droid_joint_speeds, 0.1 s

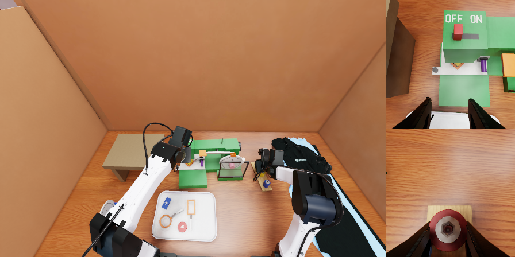R joints -9 113 59 5 -11 -12, 472 -298 47, 67 8 -74, 12 -99 0, 31. L joints -22 89 88 -57 -14 -20, 371 143 271, 57 2 -82, 3 -100 0, 36. Camera -41 52 863, 70 5 -71, 3 -100 -3

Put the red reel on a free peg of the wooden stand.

[0.00, 0.00, 0.00, 0.00, 0.00, 0.00, 0.75, 0.00, 0.00, 0.00, 0.00, 0.00, 0.00, 0.60]
